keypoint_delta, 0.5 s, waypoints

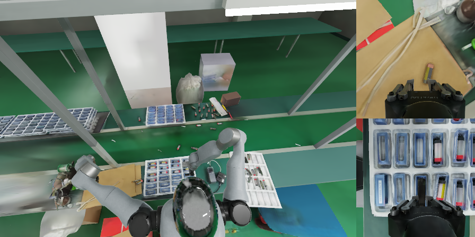R 71 1251 407, -9 100 -1, -8 0 100, 16. L -726 1232 338, -15 97 -19, -92 -7 39, 31. Camera 1298, -2 77 64, 100 3 0

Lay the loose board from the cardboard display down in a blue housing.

R500500500500500504500500495 L477523508499499498497492476
